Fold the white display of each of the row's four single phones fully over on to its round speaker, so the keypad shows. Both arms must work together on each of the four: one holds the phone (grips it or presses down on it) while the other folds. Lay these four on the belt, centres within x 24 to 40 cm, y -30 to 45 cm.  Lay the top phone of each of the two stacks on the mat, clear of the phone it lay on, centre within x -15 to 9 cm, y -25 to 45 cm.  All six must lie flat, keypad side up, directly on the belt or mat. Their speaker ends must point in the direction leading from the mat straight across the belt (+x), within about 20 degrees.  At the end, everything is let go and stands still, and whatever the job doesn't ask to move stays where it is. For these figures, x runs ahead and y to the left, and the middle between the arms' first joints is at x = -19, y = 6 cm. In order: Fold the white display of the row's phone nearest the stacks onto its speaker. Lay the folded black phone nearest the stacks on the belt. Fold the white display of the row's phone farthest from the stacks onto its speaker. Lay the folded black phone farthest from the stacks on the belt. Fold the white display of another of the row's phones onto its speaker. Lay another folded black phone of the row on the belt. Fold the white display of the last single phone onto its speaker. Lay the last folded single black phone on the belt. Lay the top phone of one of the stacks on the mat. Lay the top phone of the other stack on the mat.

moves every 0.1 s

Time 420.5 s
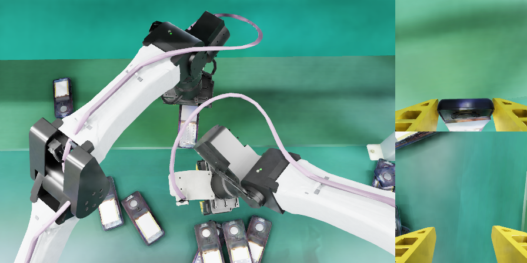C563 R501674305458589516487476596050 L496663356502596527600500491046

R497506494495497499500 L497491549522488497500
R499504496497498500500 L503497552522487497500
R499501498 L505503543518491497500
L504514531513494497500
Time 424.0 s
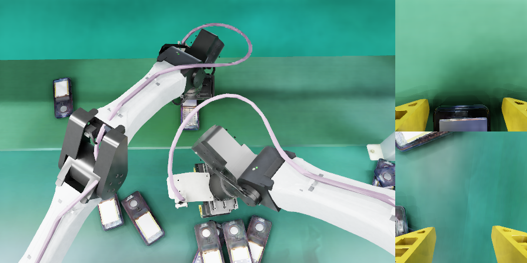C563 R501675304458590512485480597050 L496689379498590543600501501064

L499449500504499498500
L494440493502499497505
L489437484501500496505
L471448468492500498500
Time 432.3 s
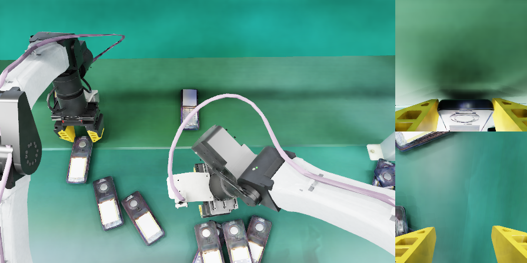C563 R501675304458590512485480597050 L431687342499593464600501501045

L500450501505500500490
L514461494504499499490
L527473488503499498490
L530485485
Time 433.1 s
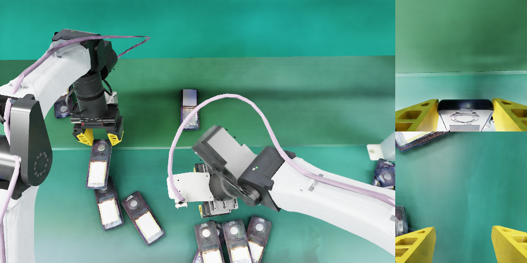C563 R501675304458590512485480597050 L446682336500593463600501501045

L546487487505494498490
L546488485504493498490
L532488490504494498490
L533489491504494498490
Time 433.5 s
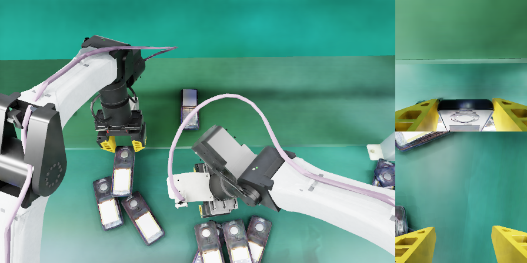C563 R501675304458590512485480597050 L459682332501593463600500504045

L536489491504494498490
L542490489503494498490
L534489491503495498490
L537492492503495498490
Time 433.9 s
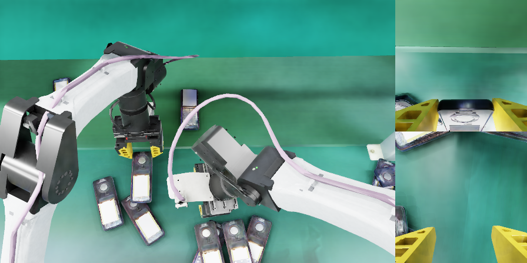C563 R501675304458590512485480597050 L470682328502593463600501506045

L538494494503494498490
L542497495503494498490
L544499492501493498490
L544502488500493499490
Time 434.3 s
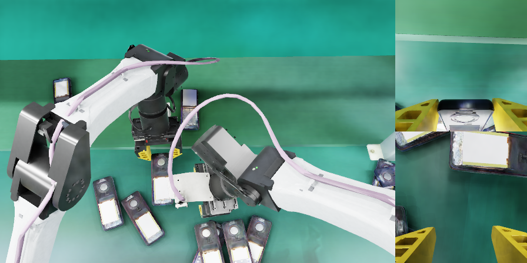C563 R501675304458590512485480597050 L481681326504594466599499510045

L529502490499494499490
L514509492498495500490
L503515495498496501490
L498521495498497501490
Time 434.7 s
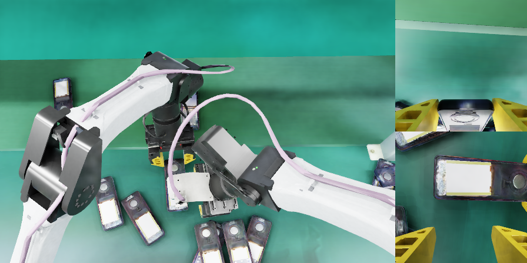C563 R501675304458590512485480597050 L487683324505594465599499512045

L496523493497498502490
L498519495498498501490
L500515498
L500513499
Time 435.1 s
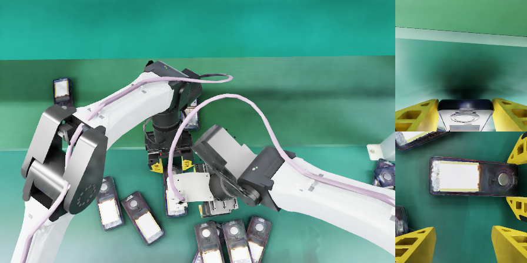C563 R501675304458590512485480597050 L486688322504593464599501513045

L500510499
L498504502
L496499506500497501490
L496499505
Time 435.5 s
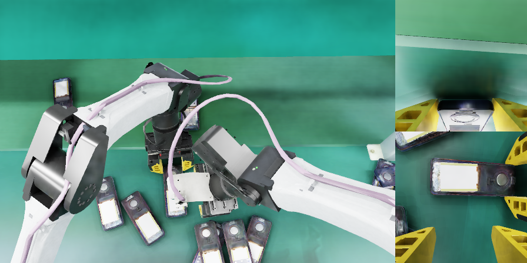C563 R501675304458590512485480597050 L486689323504593464599501514045

L496499505
L497499502
L498499501
L498499501
L498500501
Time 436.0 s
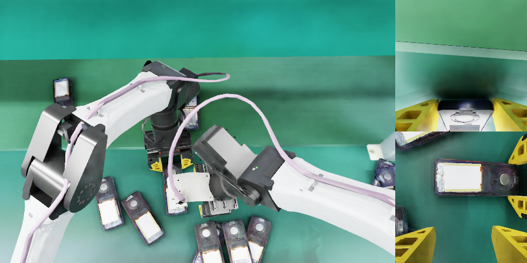C563 R501675304458590512485480597050 L485689323505593464599500515045

L498500500
L498500500
hold
hold
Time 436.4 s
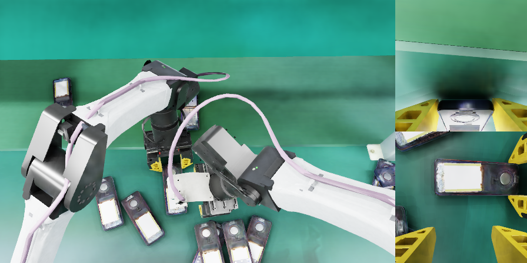C563 R501675304458590512485480597050 L485689323505593464599501516045

hold
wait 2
R489506499
R479511498500501499500
R470514498
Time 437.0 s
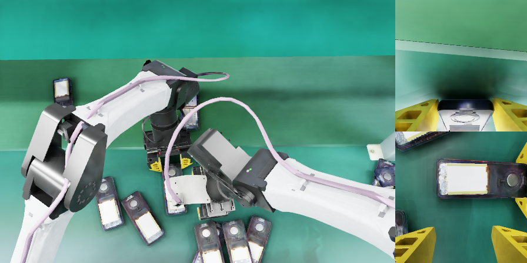C563 R499678302460591511484482597050 L485689323505593464599501516045

R463510500
R464504505503503503500
R467501507503504504500
R475499506502504504500
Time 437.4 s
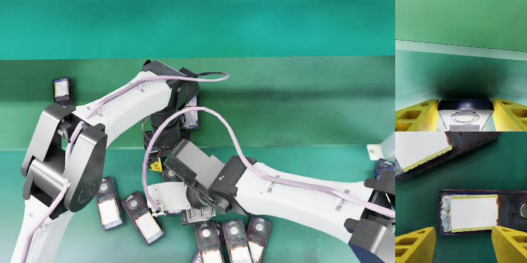C563 R490683301460591511484482597050 L485689323505593464599501516045

R479499505502503503500
R485496505502503503500
R488495504502502503500
R491494504502502502500
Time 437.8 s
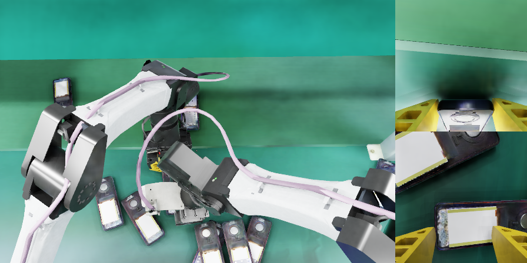C563 R488684302460591512486481597050 L485689323505593464599501516045

R492494504502501502500
R492494503
R492494503
R493495502
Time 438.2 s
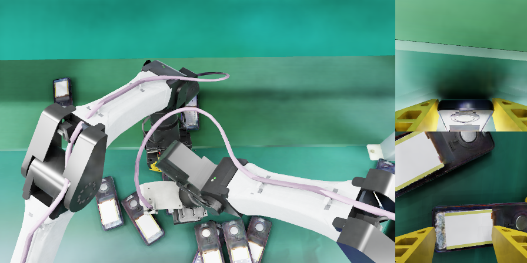C563 R487683302459590513486480597050 L485689323505593464599501516045

R495497502
R498500501
hold
hold
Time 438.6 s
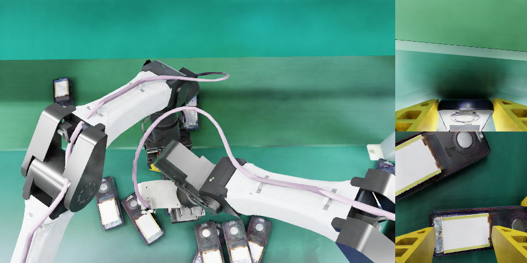C563 R486682303459590513487480597050 L485689323505593464599501516045

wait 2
R501506499499500499500
R503513498498500497500
R504516497497500496500
R504515497497500496500
R501511503501500499500
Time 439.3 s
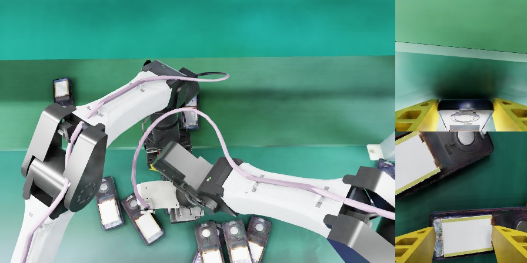C563 R485684303460591513487480597050 L485689324504593464599502516045

R499510509505500502500
R499507511507500502500
R501505511507500501500
R504502510506500499493
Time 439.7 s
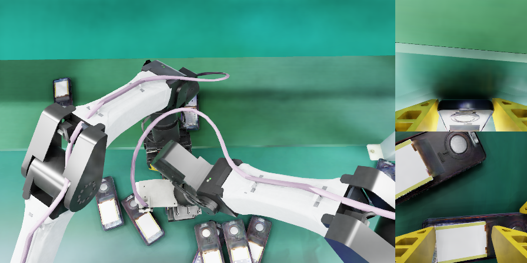C563 R484684304457589515487478597049 L485689324504593464599501515045

R505499511507500499493
R505496511507500499488
R504493509506500500492 L501500497
R504487508505500501484 L501500497
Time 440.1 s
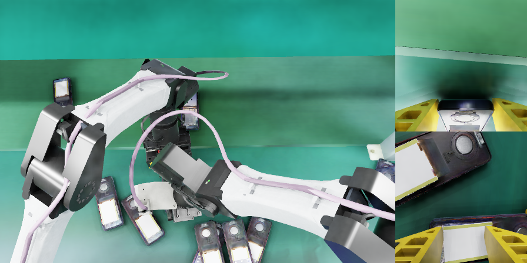C563 R484684303457589514485477596034 L484689325504594465599501516045

R504482508504501502488 L500500497
R504477511504501504483 L500500497
R503471514505501505489 L499500497
R502469521508501506489 L499500497
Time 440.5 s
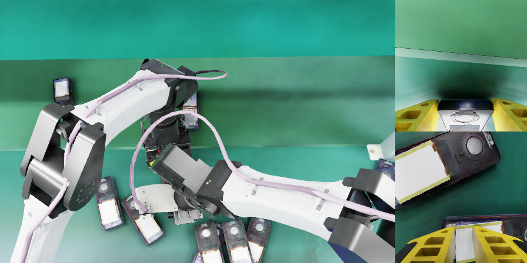C563 R484683301457590511484480597014 L484689325505594465599501516045

R501467528511501507494 L499500497
R500470534516502507500 L499500497
R499470541521503507500 L500500497
R499472545526503508500 L500500496
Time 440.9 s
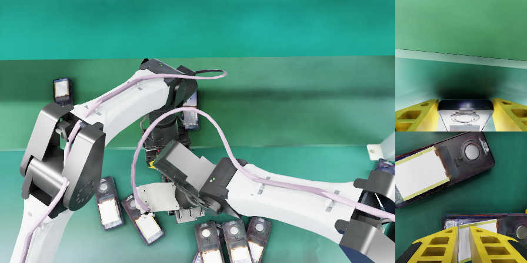C563 R484681301455589511481478596010 L484689325505594465599501517045

R498473549531504508500 L500500496
R498474551535505509500 L500500495
R498472552538507509500 L501500494
R498468551535508509500 L501499493
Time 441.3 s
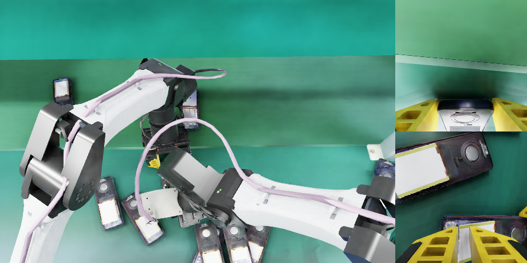C563 R484682301451585519477466591010 L484689326505594466599501517045

R498463552531509509500 L501499493
R498458551527510509500 L501499493
R498455550525511510500 L501499493
R499453548524511510500 L501499493
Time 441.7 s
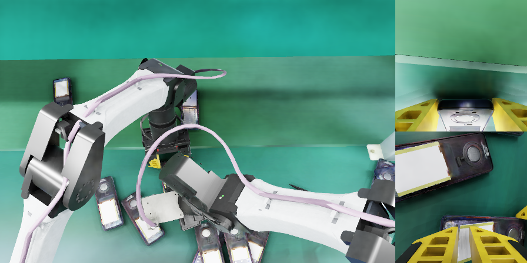C563 R484681301450584522475462589010 L484689326505594466599501517045

R499453546524511510500 L501499493
R499457545523511510500 L501499493
R500464542520511508500 L501499493
R502474536516509506500 L501499494
